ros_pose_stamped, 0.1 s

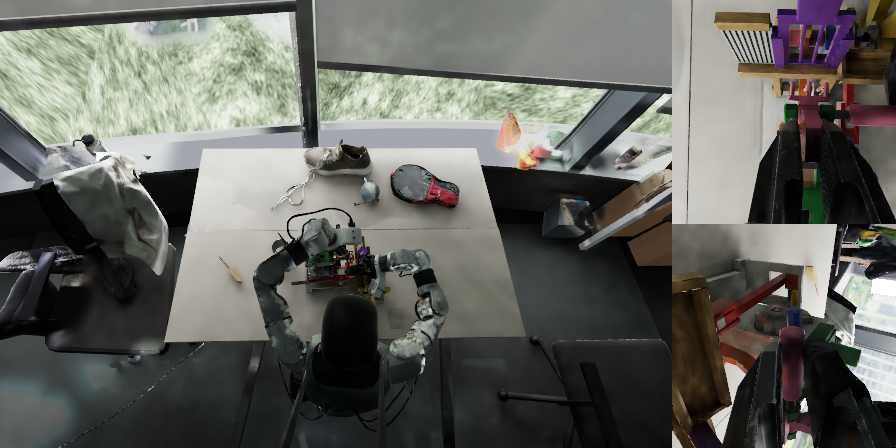R 267 -1 149, -12 86 -49, -7 48 87, 12. L 322 20 172, 6 -42 -90, -99 -12 -1, 9. Camera -92 37 1154, 46 1 -89, 7 -100 2
right_pose: {position: {x: 0.2668, y: -0.0013, z: 0.1486}, orientation: {x: 0.062, y: -0.861, z: -0.504, w: 0.034}}
right_gripper: {position: 0.0121}
left_pose: {position: {x: 0.3224, y: 0.0199, z: 0.1720}, orientation: {x: 0.730, y: -0.648, z: 0.165, w: 0.142}}
left_gripper: {position: 0.0086}

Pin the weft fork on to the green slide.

right_pose: {position: {x: 0.2728, y: -0.0004, z: 0.1479}, orientation: {x: 0.059, y: -0.862, z: -0.502, w: 0.033}}
right_gripper: {position: 0.0000}
left_pose: {position: {x: 0.3225, y: 0.0198, z: 0.1721}, orientation: {x: 0.729, y: -0.648, z: 0.165, w: 0.143}}
left_gripper: {position: 0.0000}
